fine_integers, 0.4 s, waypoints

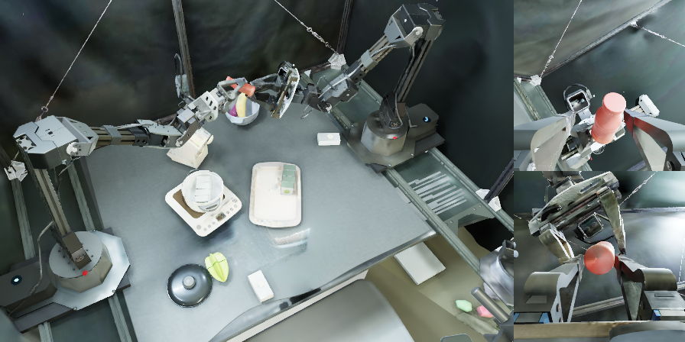R 143 -81 285, 32 89 31, -11 -30 95, 32. L 162 -56 293, 28 -94 17, -52 0 85, 56. Camera -617 302 1005, 55 -29 -78, -46 -89 0
14286,-8133,28513,2962,16659,23071,3198,16170,-5552,29318,14214,-1707,6745,5551

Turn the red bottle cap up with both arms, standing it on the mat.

14379,-8135,28422,2990,16689,23027,0,16113,-5559,29438,14173,-1685,6685,0
